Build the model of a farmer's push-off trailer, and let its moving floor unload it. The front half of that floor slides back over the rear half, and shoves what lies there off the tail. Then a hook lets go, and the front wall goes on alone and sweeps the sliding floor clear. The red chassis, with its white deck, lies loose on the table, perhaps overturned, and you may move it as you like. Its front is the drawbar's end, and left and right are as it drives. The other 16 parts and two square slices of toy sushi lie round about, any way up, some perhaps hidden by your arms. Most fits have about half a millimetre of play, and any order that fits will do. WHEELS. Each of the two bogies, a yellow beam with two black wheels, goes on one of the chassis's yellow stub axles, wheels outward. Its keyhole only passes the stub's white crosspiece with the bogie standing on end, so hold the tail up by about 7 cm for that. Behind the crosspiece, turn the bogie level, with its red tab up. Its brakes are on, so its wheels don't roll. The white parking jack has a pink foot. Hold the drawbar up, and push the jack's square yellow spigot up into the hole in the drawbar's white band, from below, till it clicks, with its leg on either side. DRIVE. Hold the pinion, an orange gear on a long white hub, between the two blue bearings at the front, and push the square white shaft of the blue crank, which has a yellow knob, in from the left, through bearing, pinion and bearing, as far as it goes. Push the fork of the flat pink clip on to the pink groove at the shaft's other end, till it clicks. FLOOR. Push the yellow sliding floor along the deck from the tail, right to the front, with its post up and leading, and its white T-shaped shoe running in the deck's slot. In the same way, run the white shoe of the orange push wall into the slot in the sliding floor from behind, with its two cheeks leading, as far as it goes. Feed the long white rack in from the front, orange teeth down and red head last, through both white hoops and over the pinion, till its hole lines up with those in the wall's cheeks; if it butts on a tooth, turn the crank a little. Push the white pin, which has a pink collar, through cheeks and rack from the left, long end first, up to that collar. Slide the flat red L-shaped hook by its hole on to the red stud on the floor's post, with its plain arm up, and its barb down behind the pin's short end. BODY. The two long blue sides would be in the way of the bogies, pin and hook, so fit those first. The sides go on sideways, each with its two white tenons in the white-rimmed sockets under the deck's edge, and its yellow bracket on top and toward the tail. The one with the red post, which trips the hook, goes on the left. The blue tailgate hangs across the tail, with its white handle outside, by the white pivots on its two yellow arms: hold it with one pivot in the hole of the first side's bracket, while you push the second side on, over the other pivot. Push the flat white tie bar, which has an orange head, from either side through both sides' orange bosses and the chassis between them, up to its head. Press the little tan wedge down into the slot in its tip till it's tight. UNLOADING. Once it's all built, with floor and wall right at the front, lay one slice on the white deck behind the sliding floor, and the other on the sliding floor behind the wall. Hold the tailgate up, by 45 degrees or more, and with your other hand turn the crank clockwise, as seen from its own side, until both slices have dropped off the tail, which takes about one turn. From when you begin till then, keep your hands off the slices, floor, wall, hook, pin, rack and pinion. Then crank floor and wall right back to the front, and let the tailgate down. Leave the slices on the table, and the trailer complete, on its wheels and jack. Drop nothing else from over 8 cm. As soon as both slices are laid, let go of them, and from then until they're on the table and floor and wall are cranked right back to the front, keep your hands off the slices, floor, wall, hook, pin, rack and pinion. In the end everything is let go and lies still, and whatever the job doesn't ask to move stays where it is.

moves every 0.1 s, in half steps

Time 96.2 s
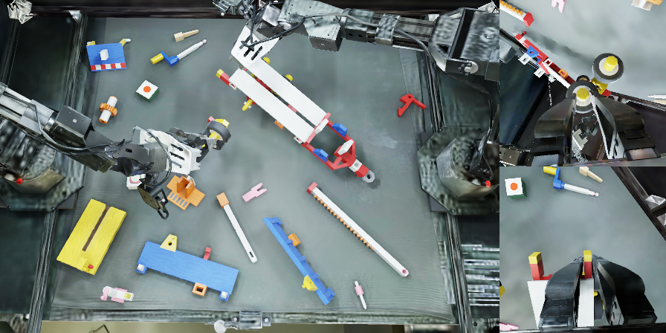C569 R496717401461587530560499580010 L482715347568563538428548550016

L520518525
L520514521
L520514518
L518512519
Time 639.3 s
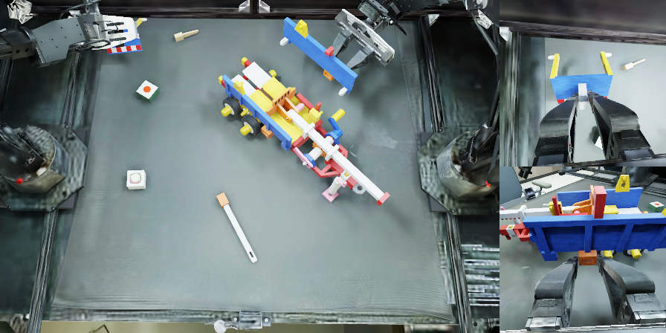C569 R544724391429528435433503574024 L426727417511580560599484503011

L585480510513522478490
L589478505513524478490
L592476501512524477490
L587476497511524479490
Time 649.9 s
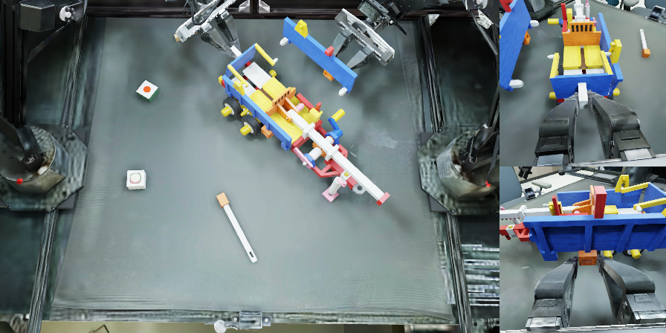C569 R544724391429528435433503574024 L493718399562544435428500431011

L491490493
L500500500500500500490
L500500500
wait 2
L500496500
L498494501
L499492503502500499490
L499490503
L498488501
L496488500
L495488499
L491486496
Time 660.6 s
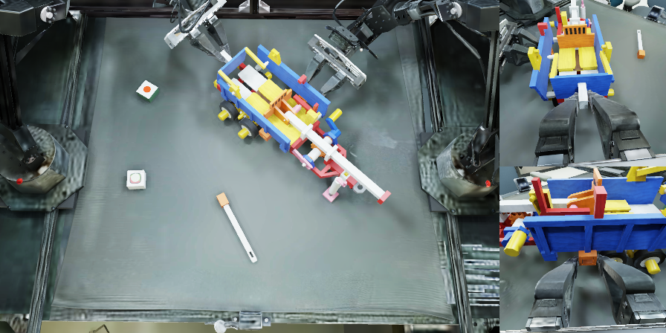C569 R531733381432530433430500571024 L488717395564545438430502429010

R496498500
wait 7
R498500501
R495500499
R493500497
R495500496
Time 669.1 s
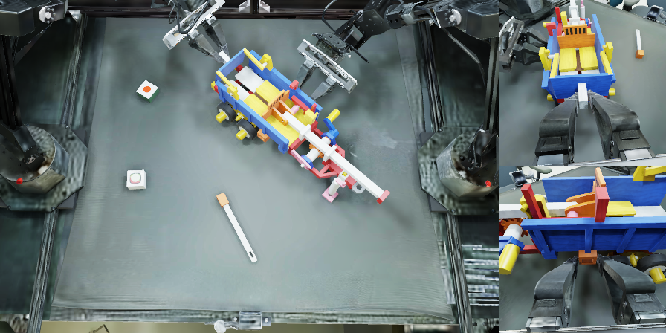C569 R526734377435536433428500570024 L487717394564545438430502429010

R493502492
R495504491
R496502489
R497500488
R497498488
R497494488
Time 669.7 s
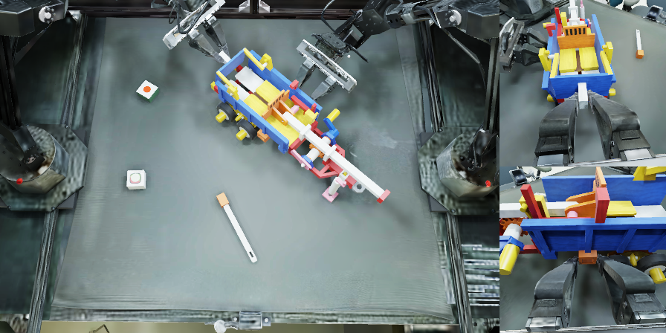C569 R526734377435537433428500570024 L487717394564545438430502429010

R494492490
R492492491
R489494490
R488496491
R490498492
R491500489
R490498487
R491498485
R488498484
R487498482
R487498482
R488496484
R488496484
R488496484
R488498484
R488498484
R488498484
R488496484
R488498484
R488498484 L499502498
R488498484 L498502497
R488496484 L495502496
R488498484 L495500496
R488498484 L497500495
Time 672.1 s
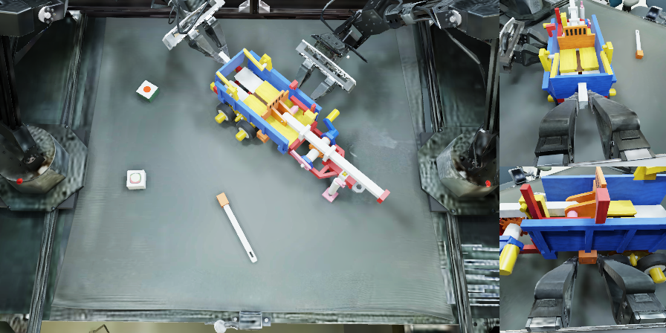C569 R526734377435537433428500569024 L487717394564545438429502429011

R488498484 L496500498
R491498485 L496502498
R488496484 L496500498
R489498486 L496500498
R489498486
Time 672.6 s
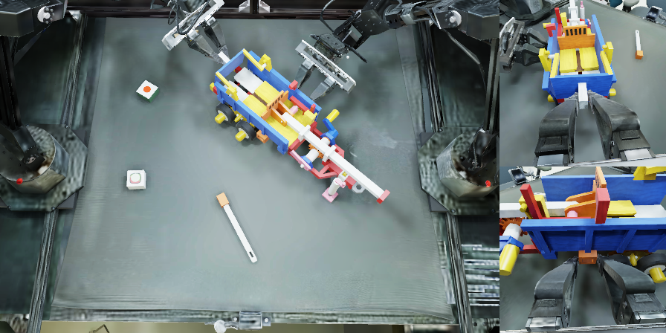C569 R525734377435537433428500569024 L487717394564545438430502429011

R490496487
R489496486
R492498486
R492498486
R493496488
R494496490 L499500498498498501490
R494498490 L497502499
R494498490 L496502500497496502490
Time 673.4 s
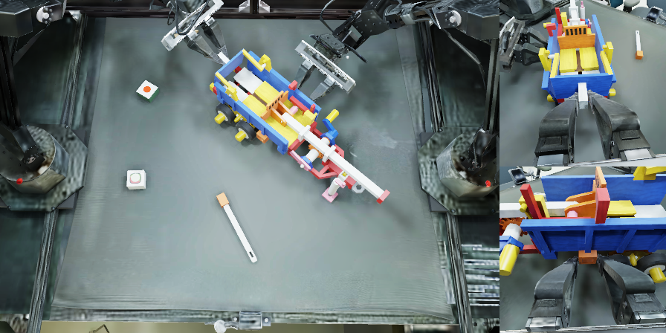C569 R525734377435537433428499569024 L487717394565545438430502428011

R494498490 L496502498497494502490
R494496490 L496502498497494502490
R495498491 L495504499498494504490
R496498493
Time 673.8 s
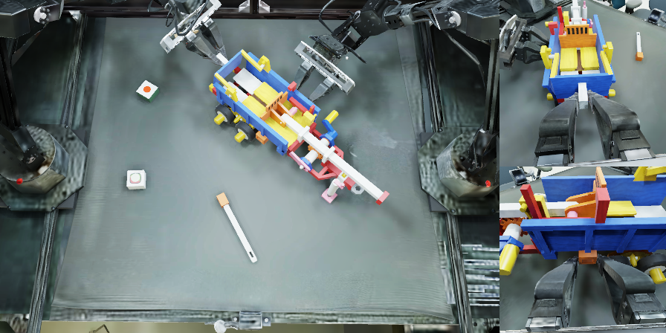C569 R525734376436537433428499569024 L486717393566544439432500427011

R499498494
hold
hold
hold
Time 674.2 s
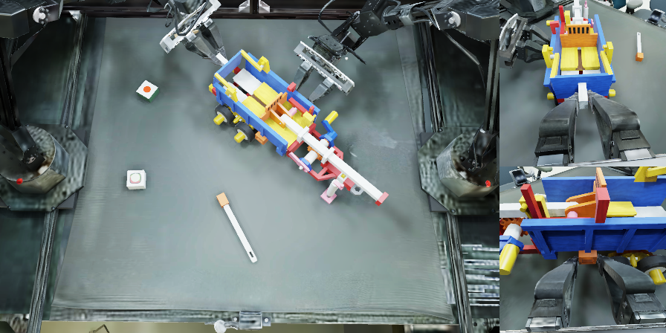C569 R524733375436537433428499569024 L486717393566545440433500426011

hold
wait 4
R500500500501500497490 L497500499
R501500502503500498490
R501500502504500495490 L499500498
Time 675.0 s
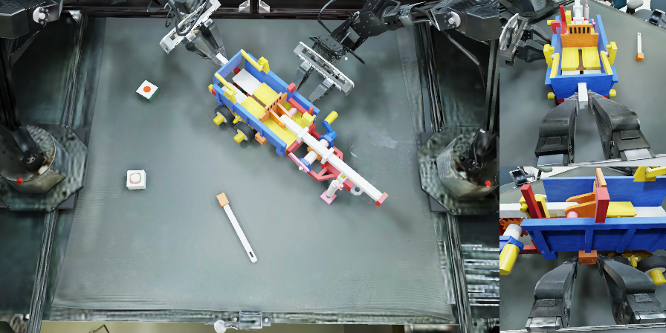C569 R524733375436537433427499569024 L486717393566545440433500426011

R501500502506500494490 L499502498
R501500502508500493490 L498500497
R500502500508500493490 L497500499
R500502500506500494490 L499500498
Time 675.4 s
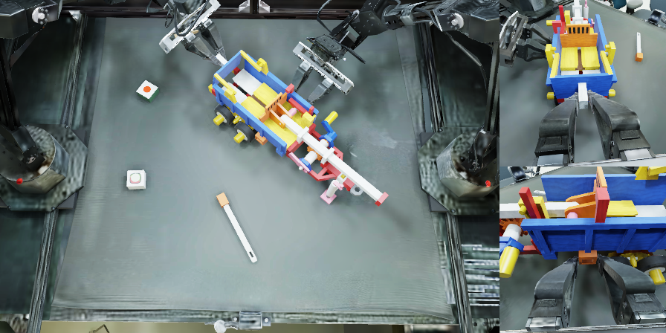C569 R524733375437541434427500569024 L486717393566545440433499426010

R501502502 L499500498
R501502502
R500502500
R500502500 L499500498
R497502499
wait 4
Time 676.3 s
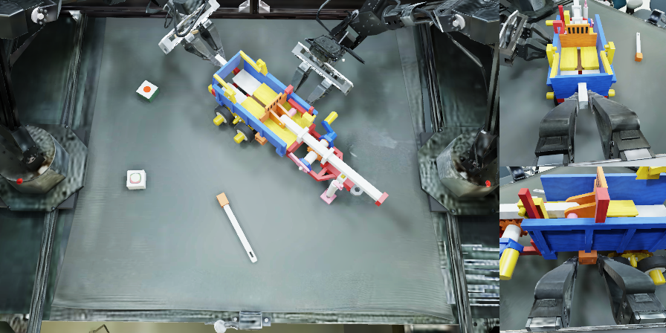C569 R524733375438542434427500569024 L485717393566545440433499426010

hold
hold
hold
hold
L498500501500500500514
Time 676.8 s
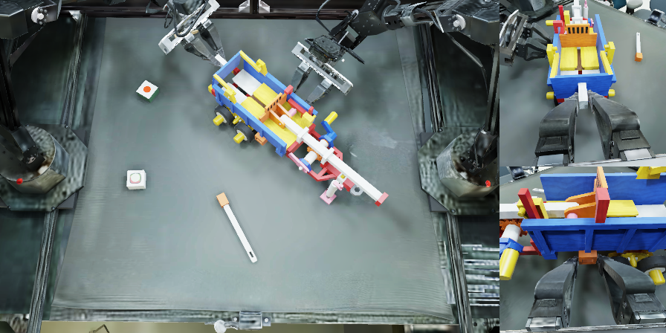C569 R524733375438543434427499569024 L485717393566545440433499426011

L500498500499500498512
L499498498499500498509
hold
hold
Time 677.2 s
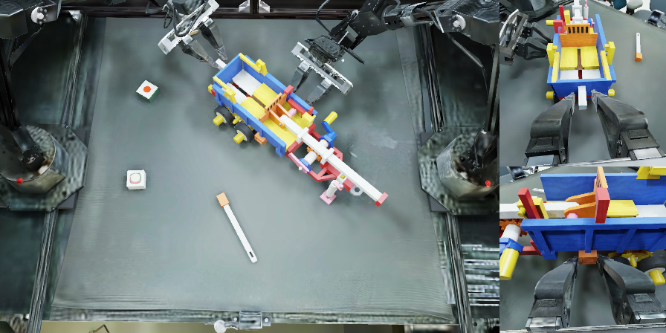C569 R524733375438543434427499569024 L485717393566544440433499426021

hold
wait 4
L494496506
L488490512
L478484522
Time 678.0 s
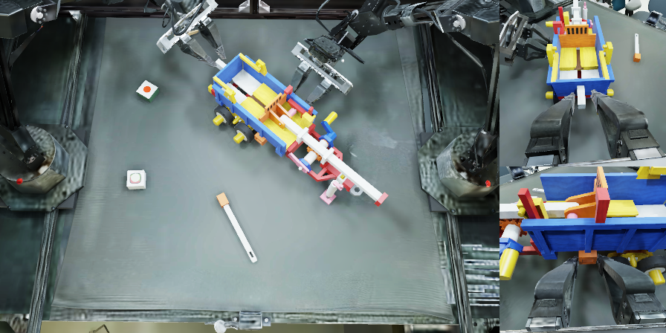C569 R524733375438543434427499569024 L484717393566544439433499426021

L472480531
L464480510501504502512
L459482490499508503512
L458492460498514504507
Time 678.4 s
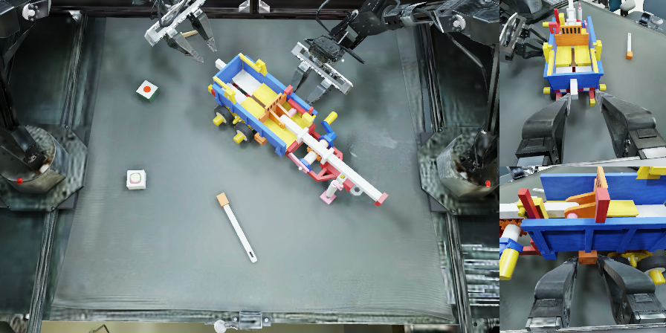C569 R524733375438543435427499569024 L478713394564544437431498428033

L454502439496518505500
L467506452496514505500
L469506444496514505500
L466508434496516505500
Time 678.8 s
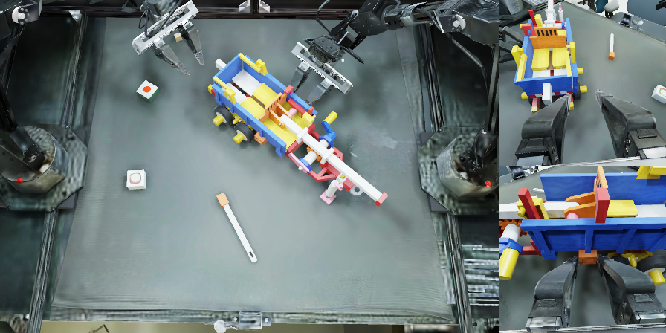C569 R524733375438543435427499569024 L471714385558543431425495433033

L468508431495518503500
L468510426493518504500
L466510423493518504500
L464514417494518506500
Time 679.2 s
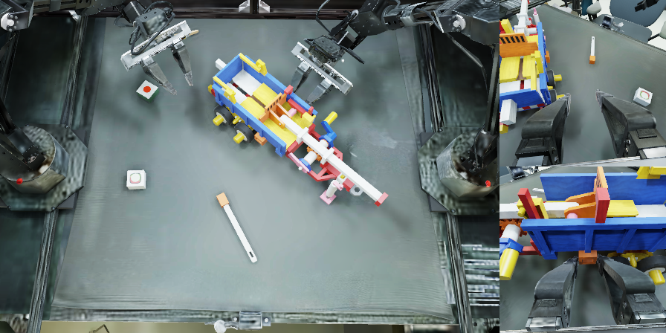C569 R524733375438543435427499569024 L465715373551542425420492441033

L472518414497516507500
L478524416498514508500
L482526415498512508500
L498534419502508508500
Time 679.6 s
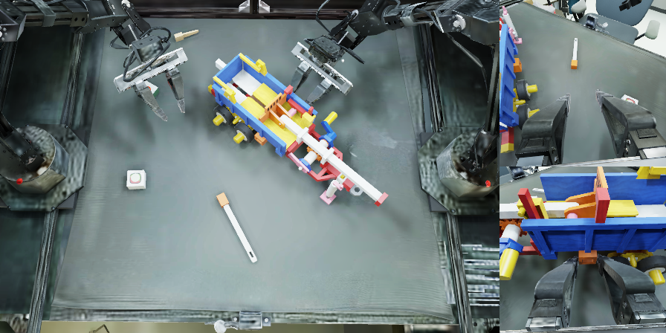C569 R524733375438543435427499569024 L462718359544543421416489447033

L511542421505502509500
L520546425508500509500
L529548431509500507500
L540548439510500506500
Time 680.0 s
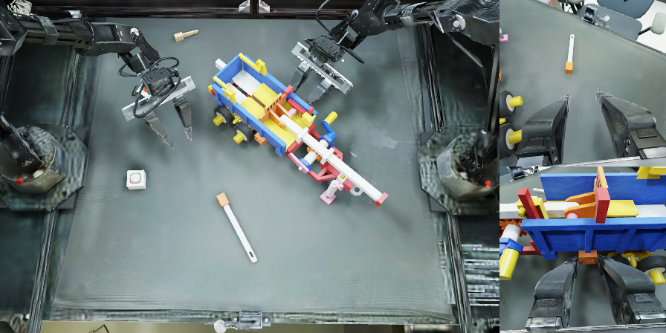C569 R524733375438543435427499569024 L466724347543548424416490446033

L544550441509500504500
L548552444510506501500
L546548449508510498500
L544540460505510497500
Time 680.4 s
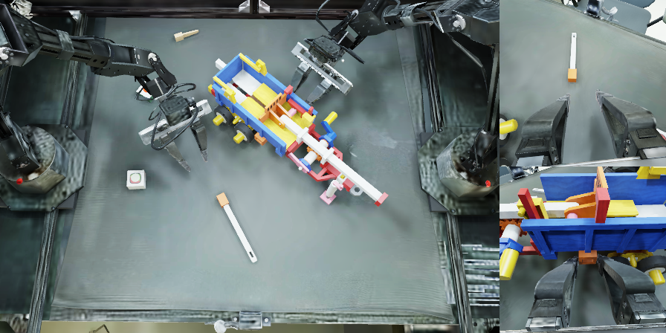C569 R524733375438543435427499569024 L474731338542552426415494448033

L541534471504508495500
L536530478502506496500
L529530483501506497500
L523526484502506499500
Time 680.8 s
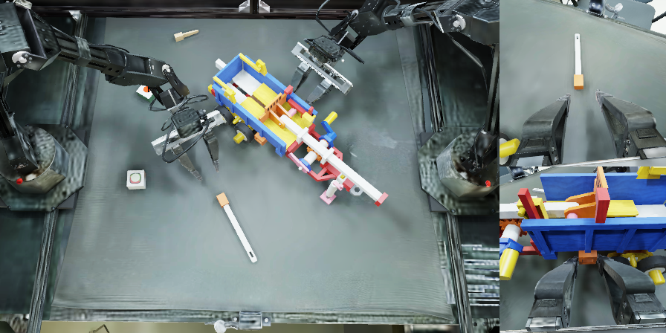C569 R524733375438543435427499569024 L479735334541552425413498451033

L516520488
L510520489
L508520490
L507524489
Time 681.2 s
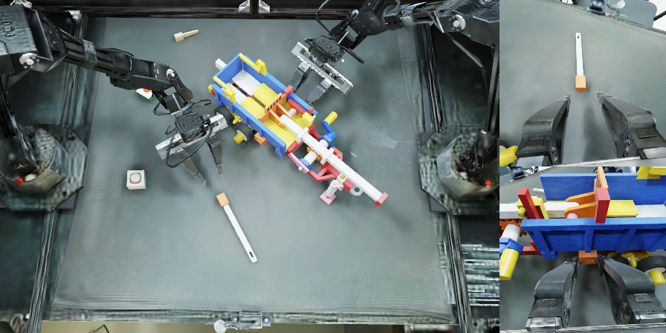C569 R524733375438543435427499569024 L481737333541552425413499451033

L507526489
L507526489
L507520491
L503516493
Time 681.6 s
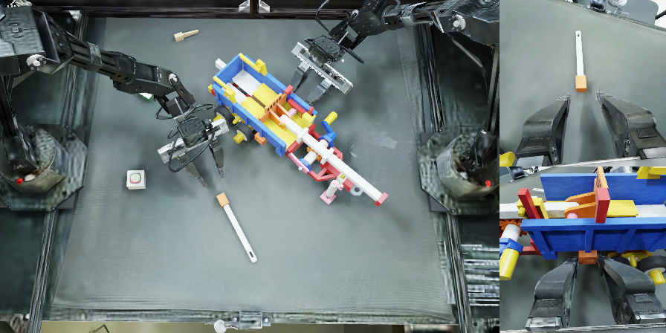C569 R524733375438543435427499569024 L481739332541552425413499451033

L502512496
L502510496
L502510496
L501510495
L501508495
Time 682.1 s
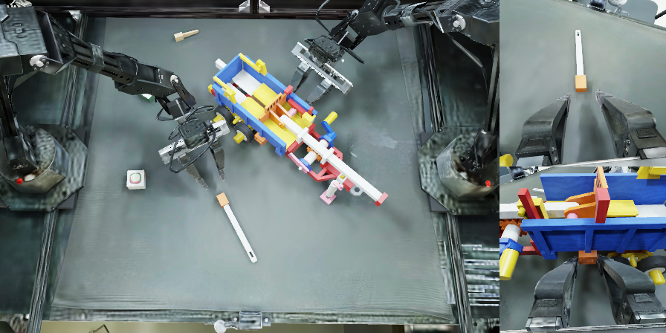C569 R524733375438543435427499569024 L482740332540553425412498452033

L502504499
hold
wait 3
L502504496
L504506491
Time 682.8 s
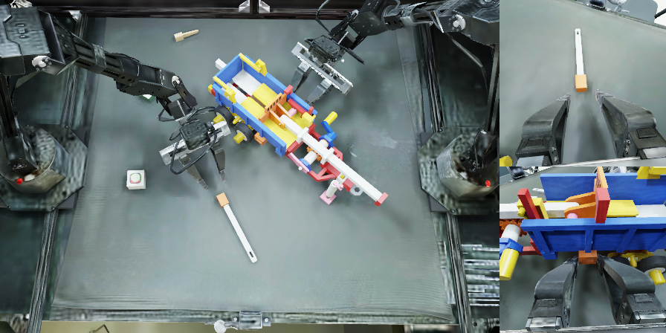C569 R524733375438543434427499569024 L482741331540553425412498452033

L507504489
L508504486
L508504486
L509504488
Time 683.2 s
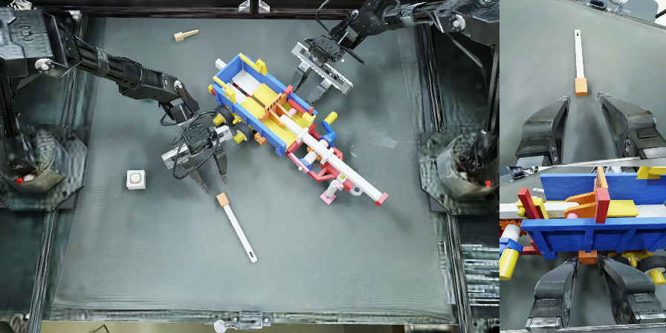C569 R524733375438543434427499569024 L483742329539553425412498452033

L509504488502500499500
L509506488
L509504488
L507506489
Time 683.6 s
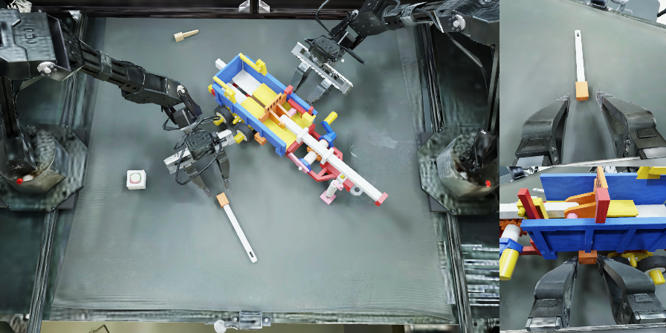C569 R524733375438543434427499569024 L484743327539554425412499453033

L507508489
L506508490
L507510491
L506512494
